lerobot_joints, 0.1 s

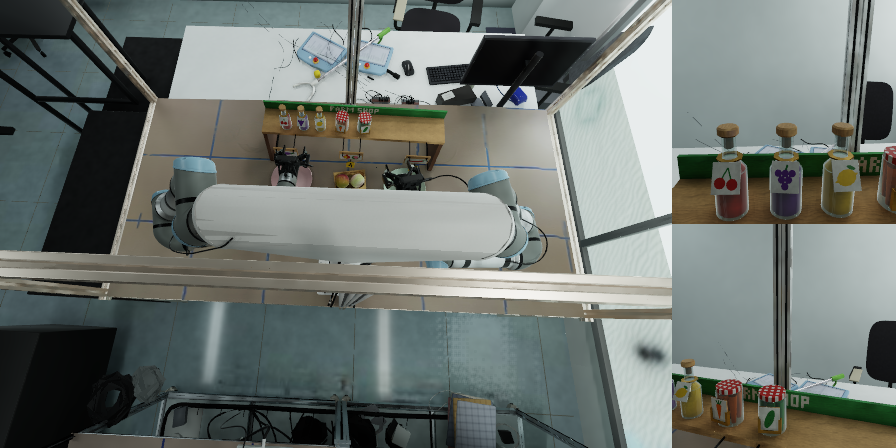R joints -5 -86 140 -51 12 39, 364 -194 438, 95 23 -21, 24 -97 1, 88. L joints -15 -97 -125 -123 -26 -60, 475 243 358, 97 -7 -21, -7 -100 1, 87. Camera -233 23 1540, 29 2 -96, 4 -100 -1
{"right_j1.pos": -4.9, "right_j2.pos": -85.9, "right_j3.pos": 139.8, "right_j4.pos": -51.3, "right_j5.pos": 12.4, "right_j6.pos": 39.1, "right_grip.pos": 100, "left_j1.pos": -14.8, "left_j2.pos": -97.4, "left_j3.pos": -125.3, "left_j4.pos": -122.5, "left_j5.pos": -26.4, "left_j6.pos": -60.0, "left_grip.pos": 100}

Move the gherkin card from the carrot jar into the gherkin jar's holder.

{"right_j1.pos": -4.9, "right_j2.pos": -85.9, "right_j3.pos": 139.8, "right_j4.pos": -51.3, "right_j5.pos": 12.4, "right_j6.pos": 39.1, "right_grip.pos": 99, "left_j1.pos": -16.7, "left_j2.pos": -88.1, "left_j3.pos": -126.5, "left_j4.pos": -131.4, "left_j5.pos": -28.3, "left_j6.pos": -59.0, "left_grip.pos": 100}
